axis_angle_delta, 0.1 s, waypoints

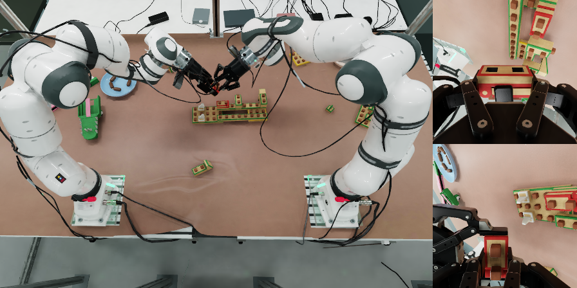R 416 -3 208, -30 72 -62, -28 -69 -67, 32. L 413 -3 196, -27 -70 -66, 93 -1 -37, 64. Camera -268 -27 1087, 42 2 -91, 0 -100 -2

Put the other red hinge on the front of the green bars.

right position: 0.0 -0.2 0.2; rotation: 0.47 0.30 -0.83 0.3; gripper: 0.0
left position: -0.2 -0.2 0.2; rotation: 0.35 0.31 -0.88 0.5; gripper: 2.4
